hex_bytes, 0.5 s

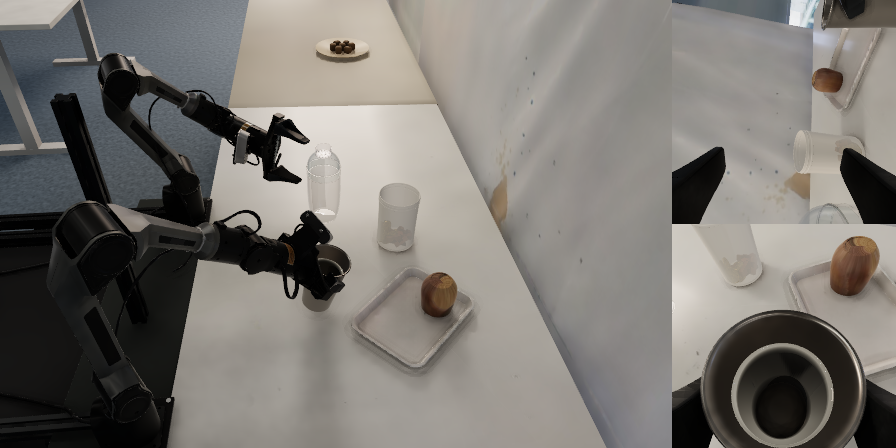R -14 719 735, 56 68 47, 54 13 -83, 82. L -81 623 988, 84 14 -52, -20 98 -7, 94. Camera 851, 0 63 77, 100 -1 0

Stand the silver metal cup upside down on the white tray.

88267C70D9175B0B4B9829F88848448059A6C2D0F1
